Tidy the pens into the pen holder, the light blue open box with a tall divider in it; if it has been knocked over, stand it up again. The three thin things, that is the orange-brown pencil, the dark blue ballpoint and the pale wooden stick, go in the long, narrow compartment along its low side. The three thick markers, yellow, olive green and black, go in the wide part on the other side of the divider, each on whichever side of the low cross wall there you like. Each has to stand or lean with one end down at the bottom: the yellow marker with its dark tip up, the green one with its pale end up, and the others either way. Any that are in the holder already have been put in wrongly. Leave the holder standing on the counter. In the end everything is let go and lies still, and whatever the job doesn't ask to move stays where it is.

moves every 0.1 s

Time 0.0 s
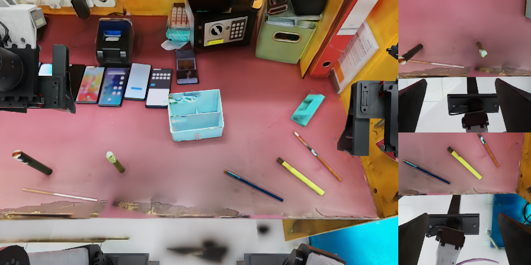C563 R568589291500588547600501499087 L429591310500590544600501499087

R495514503495494499490 L505510495498501500460
R491528506491489499490 L510520490496503499460
R493525506492490499494 L509515491498502500478
R494527508492487497490 L510509493502503500500
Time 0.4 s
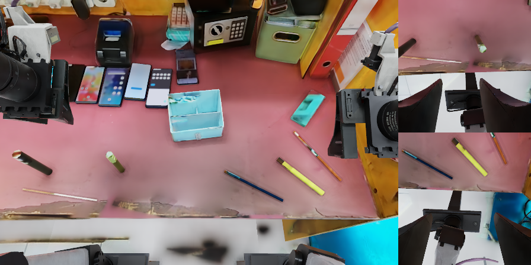C563 R566596292496592539600502506076 L431598308502593538600499497047

R494531510493485496490 L511508495504502501500
R494531510493485495494 L511508494503502501500
R495534510492484495490 L510510495502503501500
R495535512493484495490 L509511496502503501500
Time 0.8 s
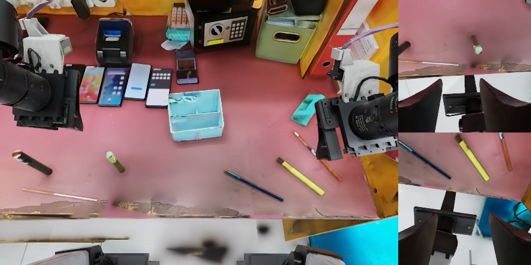C563 R563607295493595531598501519061 L434603307503592538600499494047

R495536511492484495494 L509512495502504501500
R494538511492483495489 L509512495502504501500
R494539512493483495490 L509512495501505501500
R495538512493483495494 L509511496501506501500
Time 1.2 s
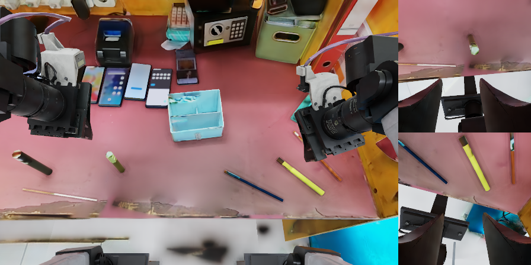C563 R561620299492597521594500534048 L437609305505593537599499490047

R495539511492483495490 L509513496501507500500
R495540512492482495490 L509513496502507501500
R495537511493483495494 L509512496502508501500
R496536511493483495500 L509512497502508501500
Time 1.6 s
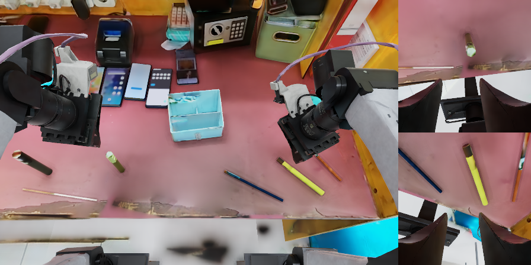C563 R559632303493599512589501547039 L439615304506593535599499486047

R496532511494483495500 L508512497502508501500
R497529510495484496500 L508511497502507500500
R498522507496486496500 L507507498502506500500
R499518506497487497500 L507504500503506500500
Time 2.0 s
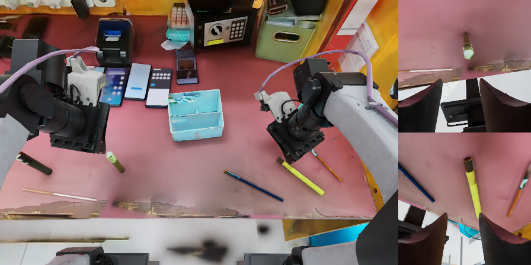C563 R558642306495600505581501559039 L440621303507594533598499481047

R499515507497488497500 L507503501504506500500
R499514506497489497500 L507503501504506500500
R499513505498490497500 L506502501503505499500
R499511505499490497500 L506501501503505499500
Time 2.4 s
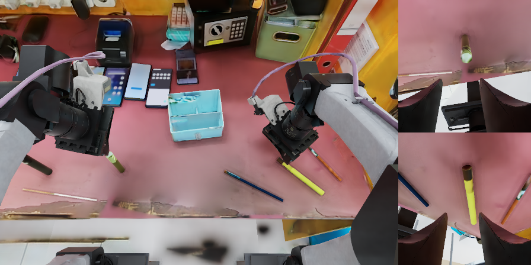C563 R558646308497600502576501565039 L441623303508594534598500479047

R500510504498491498500 L506501502503505499500
R499511504498491498500 L507501502503505499500
R499511505498491498500 L507501502504505499500
R499508503499493498500 L506499501503505499500
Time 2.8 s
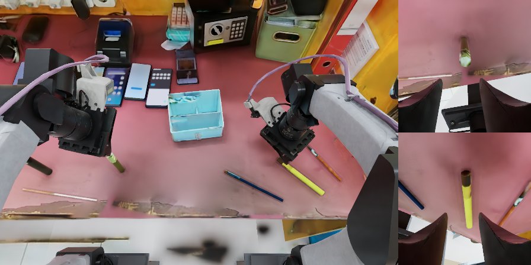C563 R558649309498600500572501569039 L442625304508594534597500477047

R499505502499495498500 L505497500503504500500
R499503502500496499500 L505495501503504500500
R499503502500496499500 L505495500503504499500
R499503501500496499500 L504495500503503499500
